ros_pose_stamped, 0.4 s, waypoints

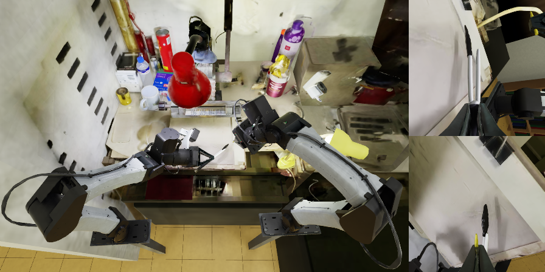R 249 -126 207, 38 36 -85, -66 -54 -53, 1. L 211 -27 154, 14 -90 -41, -34 -43 83, 9. Camera -137 -5 855, 53 -1 -85, -5 -100 -2
right_pose: {position: {x: 0.2489, y: -0.1255, z: 0.2070}, orientation: {x: -0.871, y: 0.408, z: -0.099, w: 0.256}}
right_gripper: {position: 0.0012}
left_pose: {position: {x: 0.2109, y: -0.0267, z: 0.1544}, orientation: {x: 0.833, y: -0.112, z: 0.152, w: 0.520}}
left_gripper: {position: 0.0086}

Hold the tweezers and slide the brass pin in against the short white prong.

right_pose: {position: {x: 0.2508, y: -0.1248, z: 0.2110}, orientation: {x: -0.867, y: 0.406, z: -0.108, w: 0.268}}
right_gripper: {position: 0.0000}
left_pose: {position: {x: 0.2224, y: -0.0321, z: 0.1615}, orientation: {x: 0.830, y: -0.108, z: 0.172, w: 0.520}}
left_gripper: {position: 0.0000}
